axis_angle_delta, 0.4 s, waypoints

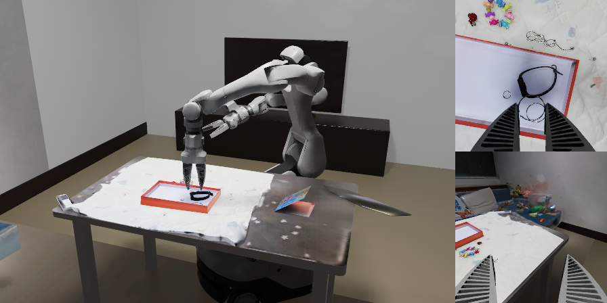R 354 -244 157, 93 4 -37, 3 -100 -1, 119. L 558 229 79, 1 -1 -100, -91 41 -1, 46. Camera 955 1754 808, -32 -88 -34, -94 34 0

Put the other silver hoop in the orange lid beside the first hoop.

left position: 2.1 2.6 -2.7; rotation: 0.62 0.41 -0.67 0.6; gripper: 3.9
